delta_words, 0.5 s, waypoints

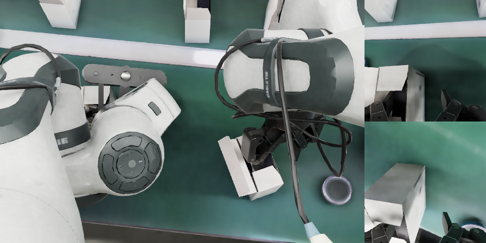R 164 788 157, -3 88 -48, 93 21 32, 72. L -121 785 248, -18 88 44, 98 21 -1, 72. Camera 852, 0 96 28, 100 0 0

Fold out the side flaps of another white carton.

R up 3 tipaway 0 close 1 L left 1 tipaway 0 open 1
